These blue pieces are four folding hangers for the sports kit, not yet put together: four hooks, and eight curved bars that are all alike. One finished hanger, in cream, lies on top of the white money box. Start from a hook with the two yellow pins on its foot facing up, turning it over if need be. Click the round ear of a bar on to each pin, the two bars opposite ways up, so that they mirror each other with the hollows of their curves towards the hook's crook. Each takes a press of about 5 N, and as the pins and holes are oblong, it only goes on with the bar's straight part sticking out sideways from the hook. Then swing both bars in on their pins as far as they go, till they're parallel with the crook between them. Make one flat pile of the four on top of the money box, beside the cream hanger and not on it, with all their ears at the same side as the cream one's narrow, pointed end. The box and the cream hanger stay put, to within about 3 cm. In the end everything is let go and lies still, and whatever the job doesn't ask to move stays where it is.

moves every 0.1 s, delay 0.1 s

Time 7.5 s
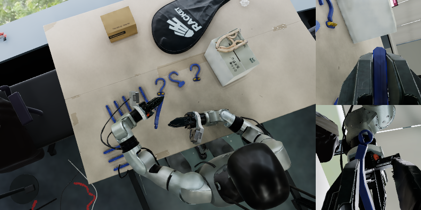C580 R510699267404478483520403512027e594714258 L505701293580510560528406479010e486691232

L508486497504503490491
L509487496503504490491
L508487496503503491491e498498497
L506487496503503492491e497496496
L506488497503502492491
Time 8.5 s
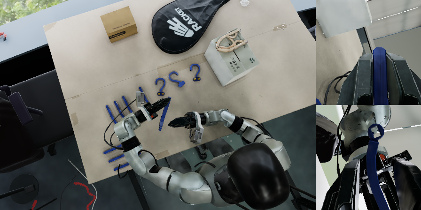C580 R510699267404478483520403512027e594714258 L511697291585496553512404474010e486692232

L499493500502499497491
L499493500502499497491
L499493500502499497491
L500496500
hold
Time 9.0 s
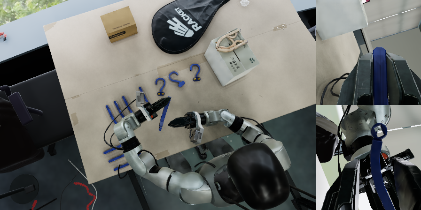C580 R510699267404478483520403512027e594714258 L511695291584494553510404473010e486692231

hold
hold
hold
R494497500
R489495500
R487495500
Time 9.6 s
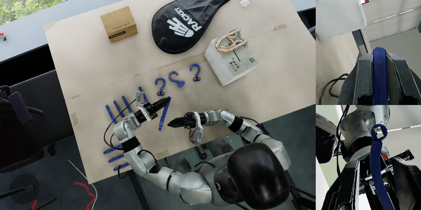C580 R509698266404477483521403512027e593714258 L511695291584493554510404473010e486692231

R490498501
R492500502
R492500503
R492501503
R492501503
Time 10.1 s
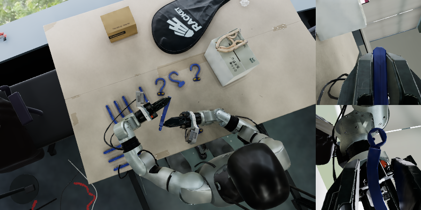C580 R504697267404477482521403512027e589713259 L511695291584493554510404473010e486692231

R494501502
R496501502500500500495
R497501502500501500495
R498501501500500500489
R498500500501500500491
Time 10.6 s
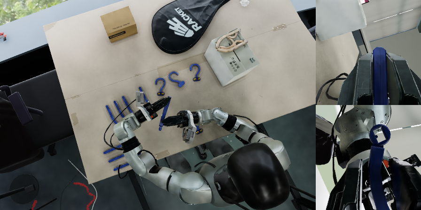C580 R502697268404477483521403513021e587713260 L511695291584493554510404473010e486692231

R499501501501500499495
hold
hold
hold
R500500500500501500487
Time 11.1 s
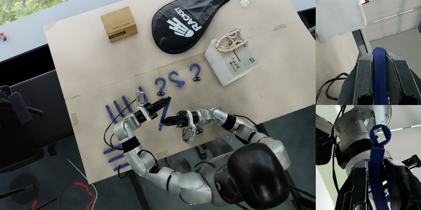C580 R502697268404477483521403513014e587713260 L511695291584493554510404473010e486692231

R500500500500501500487
R500500500500500500491
R500500500500500500491
R500500500500500500491
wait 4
L499501500500500500514
L499501500500500500513
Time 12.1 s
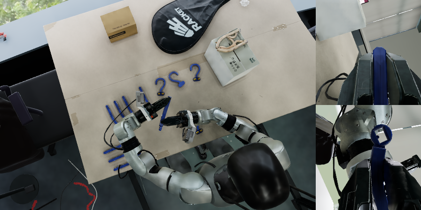C580 R502697268404478483520403513011e587713260 L511695291584493553509404472010e486692231

L500501500500500500510
hold
hold
hold
L498499501
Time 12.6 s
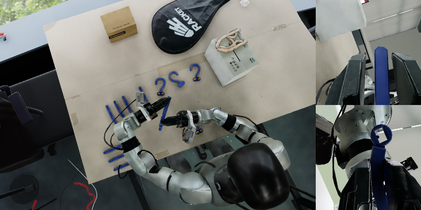C580 R502697268404478483520403513011e587713260 L511695291584493553509404472021e486692231

L495499502
R505501499 L488498504
R510502497 L480499505
R516499501495499495491 L479506493501501509500
R518495505489498489491 L481515479502503517500
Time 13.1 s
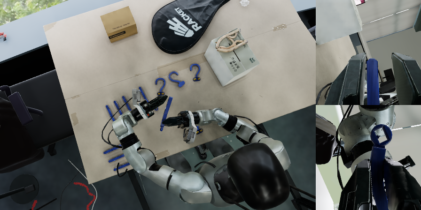C580 R504697267404479483519403513011e589713260 L507693292584491553509405470021e486688233

R521490508484497487491 L484515470504505521500
R522488509482497487491 L490514470505507521500
R523492511481497486491 L489513470506506522500
R523492512481497487491 L488513470507506522500e491485472
R523495512481498487491 L487512471507506522500e493483472
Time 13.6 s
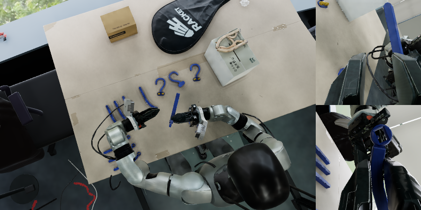C580 R512695271402495482499406534011e596713260 L499699280586515548535413464021e482684224

R524497513480499487491 L487512471508506520500
R524498513480500487491 L489515471507506519500
R524499513480500487491 L487514472508506520500
R525501514480501487491 L486509474509506521500
R526503514479502487491 L485511474509506522500
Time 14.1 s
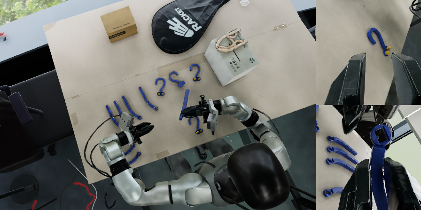C580 R522694276403509480480421558011e602710263 L493707266582537542555430454021e480677212

R526505514479503488491 L485511474510506522500
R526506513480504488491 L484510475510506522500
R526508511481506487491 L484510476510506521500
R526509511482507487491 L484509478512506522500
R525512509482509487491 L484511479512506522500
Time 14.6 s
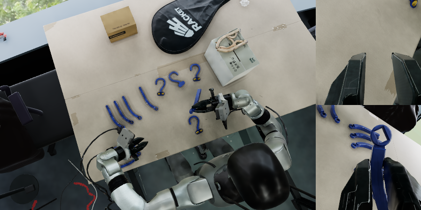C580 R532696280404521480471446579011e609707263 L487715251571559539569454444021e482667203

R525514508483510486491 L483512480512506522500
R524516505485511485491 L483515477511505520500
R523518503486511484491 L482519471508504521500
R521520500488512484491 L481521468506504521500
R521522499489513483491 L482523465504505522500
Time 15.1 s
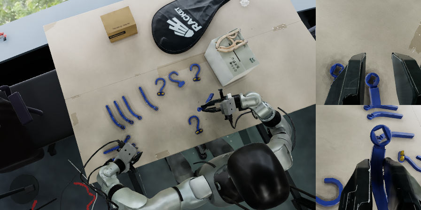C580 R542702281408537486474472593011e616703261 L481721242554571544573486433021e484658205

R519523496491513482491 L486516474502503516500
R518524494493513481491 L492509483499502508500
R517526491494512479491 L495504490497500503500
R516529488494512478491 L495504491496499502500
R514529486495511477491 L495503491497499502500
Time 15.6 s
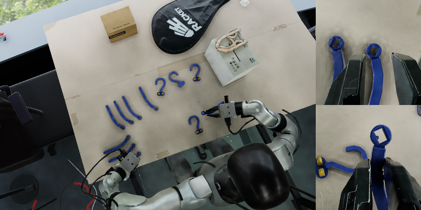C580 R548711278419559495486488598011e619700262 L478725236545576547572500430021e484658204

R513529485495510478491 L495503491497500502500
R512522487496506483491 L496502493497500502500
R511520484496503485491 L498502496
R508517487498503486491 L500501497
R507516487498503486491
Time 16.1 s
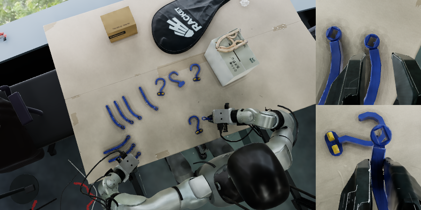C580 R551720273435576501495494600011e615697269 L477726234543578545572500430021e484658205

R509515487495503488491
R508512490495503490491
R505509494496504491491e502478512
R504509494496504491491e500475514
R505510494496505491491 Le500502495
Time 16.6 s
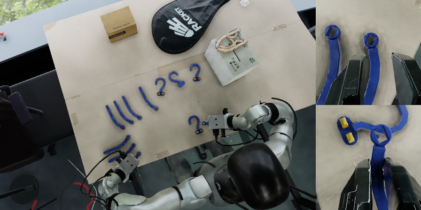C580 R553724269447585501495495600011e612691275 L477726234543579544572500431021e484658204

R504511493496504491491 Le500502495
R504509496497504492491 L500502497
R504507499497505494491 L502505493497500498500
R503506499497504497491e501489502 L500501500
R502503501498503499491 L498499503
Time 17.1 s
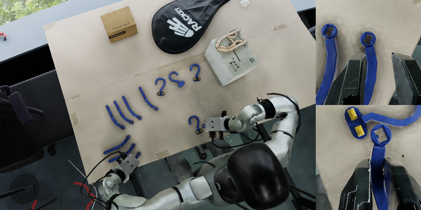C580 R553727266456590500496498600011e610682280 L478726233544578544572498431021e484658204

R501501503 L498499503
R501500505500503500491
R501501506501503500491
R500501505
R500500504
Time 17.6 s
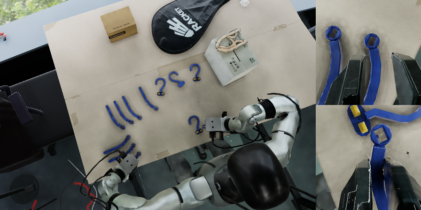C580 R554727266457590499498500600011e610681280 L477726234544578544572499430021e484659203

hold
hold
hold
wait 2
R497504493
R494508486
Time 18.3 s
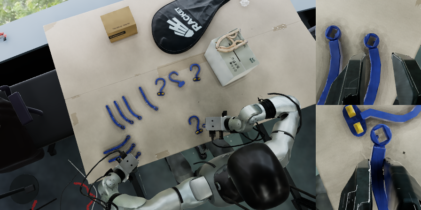C580 R554727267456590500499499600011e610681280 L477726234544578544572499430021e484659203

R494510483499498500491
R496508484
R498506492
R500504495
R501504497
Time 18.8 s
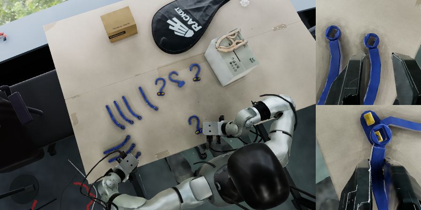C580 R552730262456590499498500600011e607683281 L477726234544578544572499430021e484659203

R500504497
R500505497e498498502
R500506497e498498502
R500508498
R500509498
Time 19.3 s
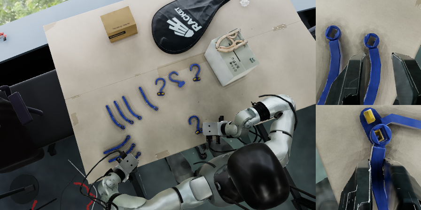C580 R552732262456590500498500600011e607683281 L477726234544578544572499430021e484659203

R500509499
R500510498
R501509497
R501508497
R503508496
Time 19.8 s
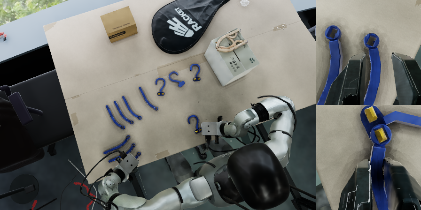C580 R551734263454589501498499600011e607685280 L477726234544578544572499430021e484659203

R504507496499499497491
R505503496499499497491
R505499496498499497491
R505487495498499497491
R505475495499499497491
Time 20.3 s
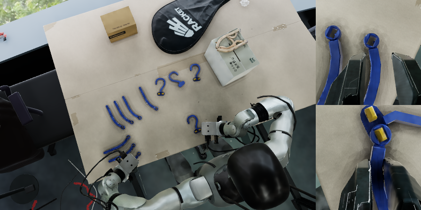C580 R551734263455589500499499600011e607684281 L477726234544578544572499430021e484659203

R496472505499496499491
R493480512497494499491
R481494508495493498491
R468496511499494499491
R464498506500495499491
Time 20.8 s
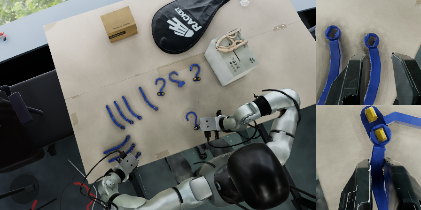C580 R547725266456590496491500600011e602672284 L477726234544578544572499430021e484659203

R465501505501497499491 L499507500
R464504502501497499491 L498514500
R464504500500497500491 L498517500
R466503501501498500491 L497514501
R471502501 L497511501
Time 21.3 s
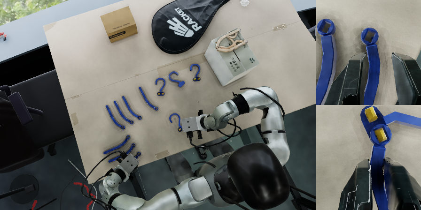C580 R530727266457590492485502599011e586673286 L477731234545578544572498430021e483663202

R475502500502498500491 L498509501
R481501502 L498506502
R489504502 L499504502
R495507502e496513497 L499502502
R497508501e499516498 L499501502
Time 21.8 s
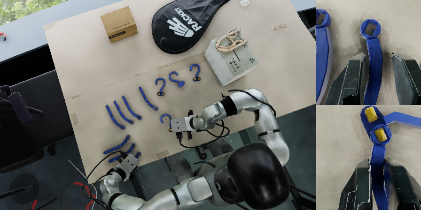C580 R523729266458590492484501599011e577675284 L477734233544578544572498430021e483666200

R496505500 L499500502
R495502502 L499500503501500501491
R497504500 L499499503501500501491
R497504500 L500499503501500501495
R498503499 L500499502501500500487
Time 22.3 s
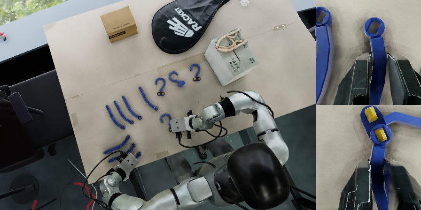C580 R522733266458590493484500599011e578680283 L476735234544579544572499430013e483667200

R497502499 L501499501500501500487
R498501498e499507498 L500500500500500500490
R497500498e499506498 L500500500500500500490
R498498499 L500500500500500500490
R498498499
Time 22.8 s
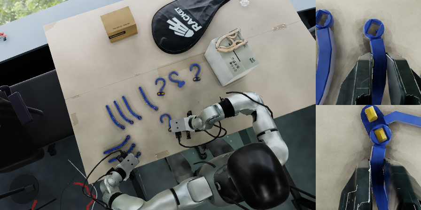C580 R522734266457590493484500599011e578682283 L477735234544578544572500430011e483667200

R499498499
R499498499
R499498499
R499498499
R498498499
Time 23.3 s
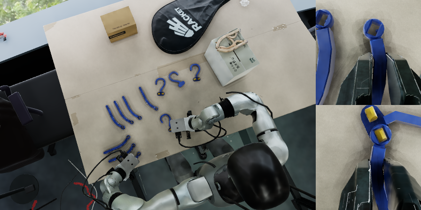C580 R522734266457590493484500599011e578682283 L477735234544578544572500430011e483667200

R499499499
hold
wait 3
R499499501500500500514 L500499500
R499499501500500500510 L500497500
R500500501500500500507 L500485500
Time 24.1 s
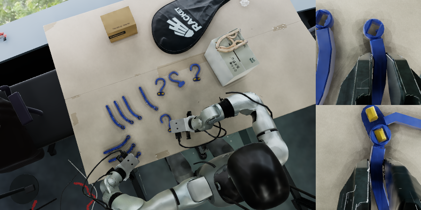C580 R522733266457590493483500599016e577682283 L477735234544578544572500430011e483666201

L500474500
R500496500 L504476513501498500490
R500492500 L510486525502496499490
R501485500 L515494535501494498490
R501482499e500497501 L517494539501494499490
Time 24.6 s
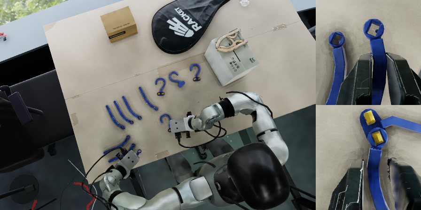C580 R521732266457590493483499598020e577681283 L478727238542579545573500431011e484659203

R501484499e499500500 L515496532500495500490
R508487502499500498528 L519497530500495500490
R516490507499501497528 L522498531500494500490
R518491507499501497517 L523498529500495500490
R522492509500501496531 L527499526501495500490
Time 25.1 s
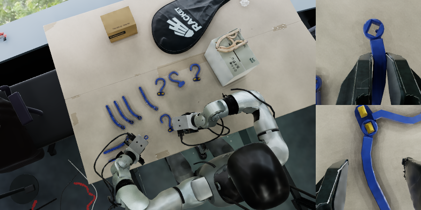C580 R525726268458591494484500599046e579679284 L486726252539579548578499438011e485656205

R524494509500501496529 L527501522501494500490
R524496511500501496517 L528501519501495499490
R519497507499500497500 L523500515501496499490
R516500505499500497500e512491502 L520500511501497500490
R514503505500500497500e511491501 L517501507502497500490e497509495
